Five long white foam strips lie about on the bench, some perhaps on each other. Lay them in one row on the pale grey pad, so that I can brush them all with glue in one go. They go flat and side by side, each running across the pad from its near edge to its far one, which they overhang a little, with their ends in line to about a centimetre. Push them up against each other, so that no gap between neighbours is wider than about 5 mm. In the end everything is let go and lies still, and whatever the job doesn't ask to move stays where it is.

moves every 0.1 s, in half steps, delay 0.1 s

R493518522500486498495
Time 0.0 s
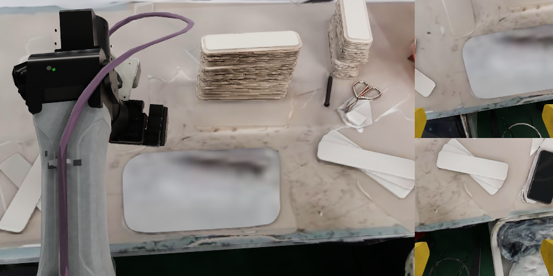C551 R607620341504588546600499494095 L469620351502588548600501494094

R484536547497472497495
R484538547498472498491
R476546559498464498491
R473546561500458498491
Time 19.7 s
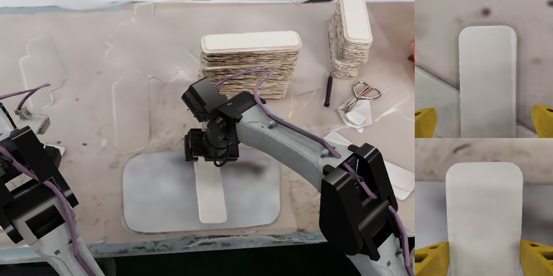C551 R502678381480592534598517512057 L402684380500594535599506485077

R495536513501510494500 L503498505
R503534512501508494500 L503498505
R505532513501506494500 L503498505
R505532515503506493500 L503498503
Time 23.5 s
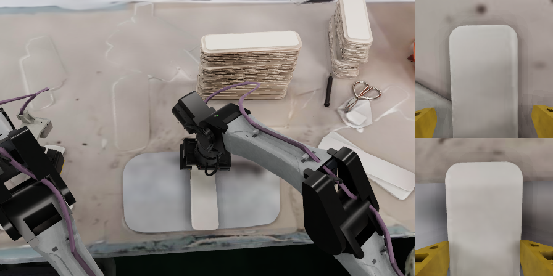C551 R500688382486593534599512507057 L403690381505593535599500484077

R501514496 L502520498
R501510496 L500516498
R501516494497500497500 L500518498498500498500
R503520493495500495500 L501520496497498497500
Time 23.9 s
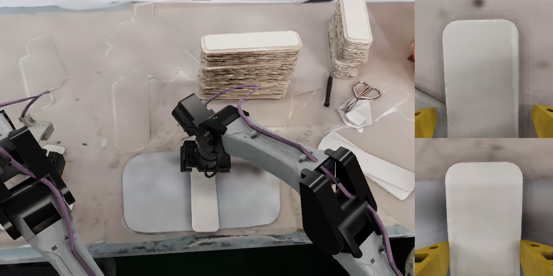C551 R501690381487593533599512507057 L403692381507594534599499483077

R503520493495500495500 L502520498
R503522493495500495500 L501522496495498497500
R503520493495500497500 L503528495495498497500
R500500500500500500500 L500500500500500500500
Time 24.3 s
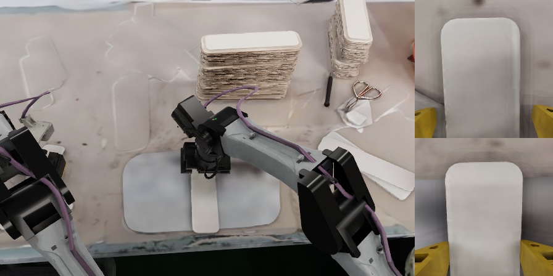C551 R501691381487594533599511507057 L403692381507594534599499483077

L500500500
hold
hold
R500500500500500500521 L500504500500500500495
R500498500500500500521 L500504500500500500495
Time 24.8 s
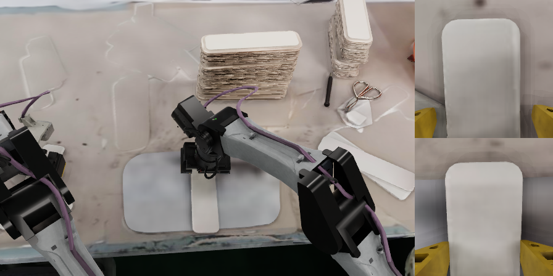C551 R501691381487594533599511507061 L403692381507594534599499483076

R502498500500500500513 L502504500500500500491
R506498499 L500504500500500500491
R512470508502502502500 L500504500500500500491
R516444517508504507500 L502504500500500500491
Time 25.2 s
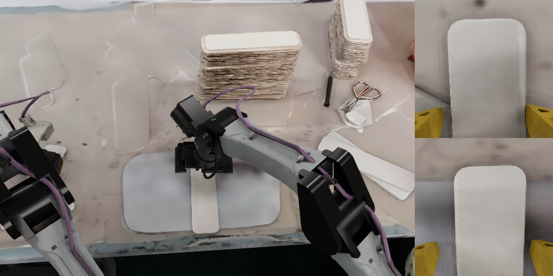C551 R500691382487593533599512507077 L403692381507594534599499483064

R543436519507494505500 L502488498500500500491
R568430520509484502500 L502470500500500500491
R587424524508476500500 L502452500500500500491
R586426528511470502500 L527444500500496500495
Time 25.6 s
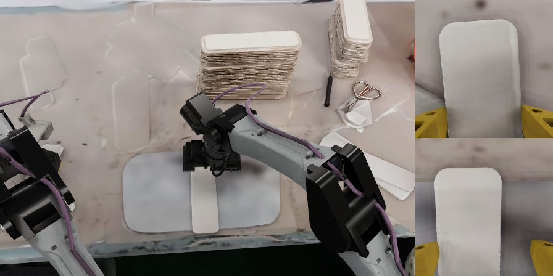C551 R507689382488594532599510509077 L403691381507594534599499483057

R577434524511464504500 L556444496502494498495
R573448515511460502500 L578442491501490496495
R572456513508458500500 L593440496503488497506
R573458515511456502500 L593442502506486499500
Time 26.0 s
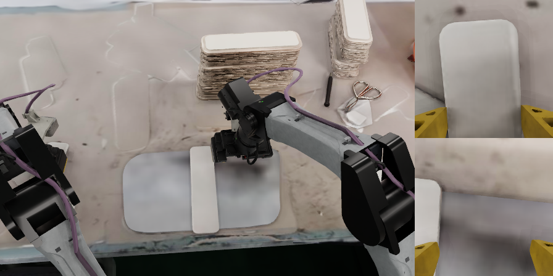C551 R523684386486594532598507521077 L410687380509594533599496485057

R573456517511456502500 L588454501506484501500
R575458514511456502500 L582466502506482501500
R573458517511456502500 L580472501507480503500
R572460513511456502500 L576472502507480505500
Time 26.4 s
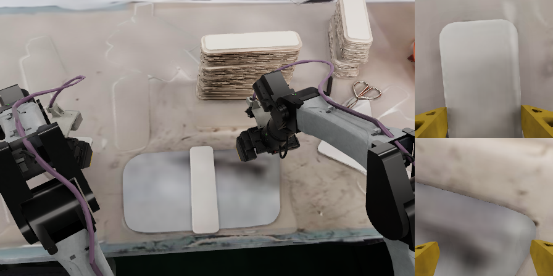C551 R538683389483594530593505536077 L426683380511593534599493488057

R572462511511456502500 L577472504509480504500
R574466508511456502500 L573472506510480506500
R574466508510456500500 L573476505509478504500
R573468506508454500500 L573480505509478504500
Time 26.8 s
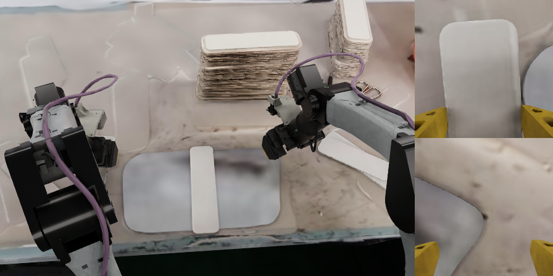C551 R552683392480594529586503550077 L441682380510593535599491493057

R573470505508454500500 L574482502509478504500
R572472503506454501500 L572484503509478504500
R573474505506456501500 L573486505511478504500
R571476507506456501500 L571488505511476504500
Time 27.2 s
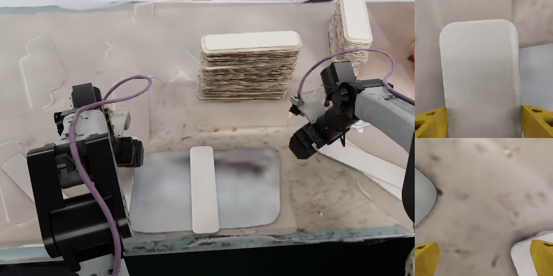C551 R567683395478594527577499564077 L456682380510593536599490498057

R565486506504458501500 L564488504511476504500
R541498499500464502500 L540484506511478506500
R529508494497466503500 L530484506511480506500
R525510491497470503500 L524486505511482506500
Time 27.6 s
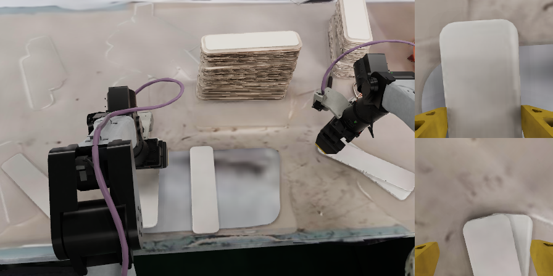C551 R580681398477593528568495574077 L468684380509592537599489502057

R519504494497472505500 L523488503510484506500
R519502494497478507500 L523488503510486506500
R518500496499482506500 L517486502510486506500
R515500493497484507500 L509486502511486506500
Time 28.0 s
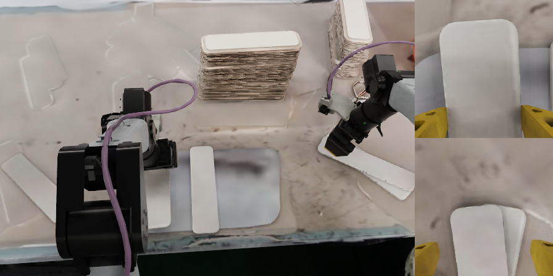C551 R585682398476594526560494580077 L474685380508592538599489506057

R507498494497484507500 L506486501509488504500
R505498495497486507500 L506484501510490506500
R505500493497486507500 L509482502510490506500
R506500490497488507500 L509484502510490506500
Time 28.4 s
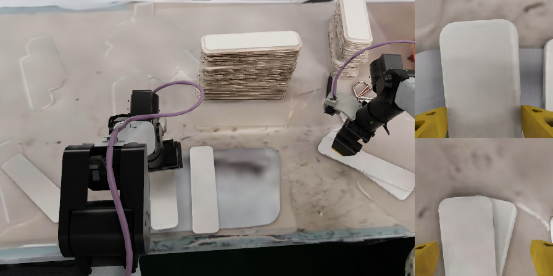C551 R588683399476594525556492583077 L476685380507592538599489509057

R502500491496490509500 L502484502510492506500
R496498493496492509500 L496484501510492506500
R490496494496494509500 L492482500510492506500
R488496492496494509500 L492482500510494506500
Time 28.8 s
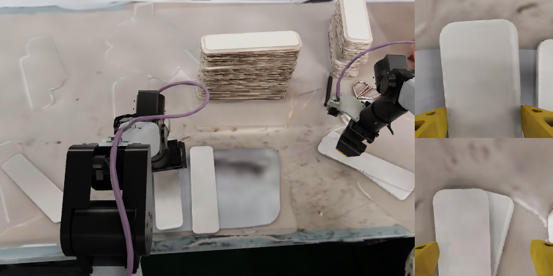C551 R590683399476594524553492584077 L478686381507592539599488510057

R488496490496494509500 L492482500508494507500
R490496490496496509500 L492480500510494506500
R490498490496496509500 L492480500510494506500
R488496490498496509500 L492480502510494506500
R490496490496496509500 L492480502508494507500
R490498490496496509500 L492480502508494507500
R490498490496496509500 L492480500508494507500
R488496490496496509500 L492480502508494507500
R488496490498496509500 L492480502508494507500
R488496490498496509500 L492480502508494507500
R490496490496496509500 L492480500508494507500
R490498490496496509500 L492480500508494507500
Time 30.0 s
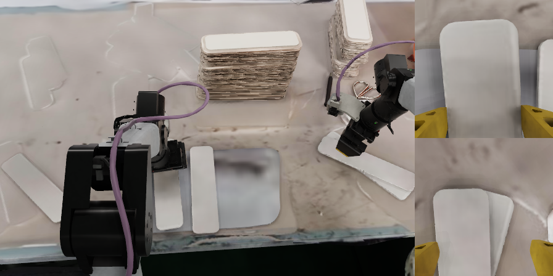C551 R590683399476594524553492584077 L478686381506592539599489510057

R490498490496496509500 L494482499507496505500
R490496490498496509500 L494488499505496505500
R490496492498496509500 L496490499505496505500
R490496490496496509500 L496490499505496505500
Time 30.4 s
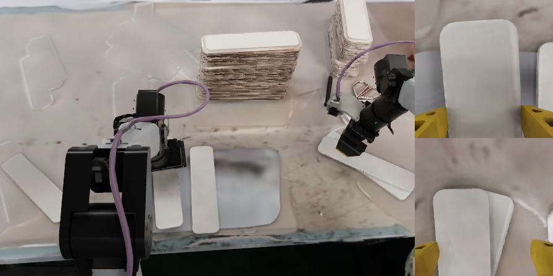C551 R590683399476594524553492584077 L478685381505591540599489511057

R488498490496496509500 L496490499505498503500
R488496490496496509500 L496490499505498503500
R490496490498496509500 L496490499505498503500
R490496492498496509500 L496490499505498503500
R490498490496496509500 L496490499505498503500
R485502487494496510500 L500494498
R482506483492496510500 L506498499503502503500
R482506483492496510500 L508502500
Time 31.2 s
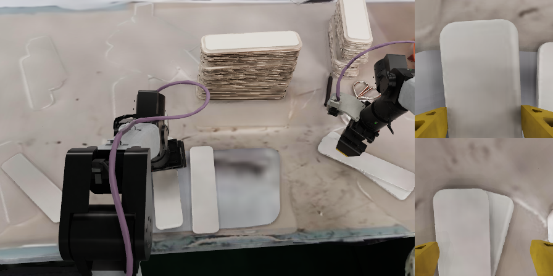C551 R590683399476594524553492584077 L478684380505591541599490511057

R482510482490496510500 L511506502500506502500
R481514478486498511500 L512510499498506502500
R481516478486498511500 L510512500497506503500
R478516476486498511500 L514516499497508503500
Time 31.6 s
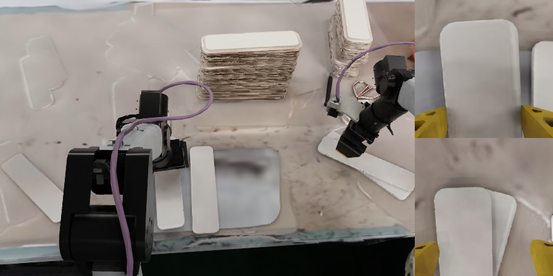C551 R590684399475594522553494584077 L479684381505591541599490510057

R474512477488498511500 L514520499495510503500
R475508479488498511500 L512522499494508501500
R472512475486498511500 L512524497492510502500
R472514473484498512500 L514528499492510502500
